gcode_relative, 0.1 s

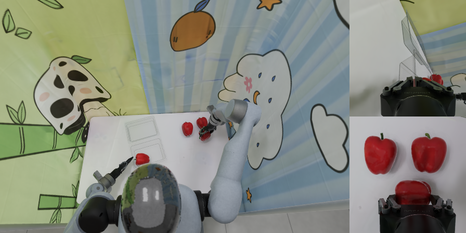R 472 -288 52, -8 19 -98, 33 -92 -21, 76. L 334 208 56, 74 -58 -34, 11 -41 91, 7. Camera -44 -47 1294, 48 -3 -88, -5 -100 0

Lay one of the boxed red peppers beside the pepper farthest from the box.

T1 G91 G1 X-0.2 Y0.0 Z-3.4 A0.0 B0.0 C0.0 S49.8
T2 G91 G1 X0.0 Y0.0 Z0.0 A0.0 B0.0 C0.0 S0.0
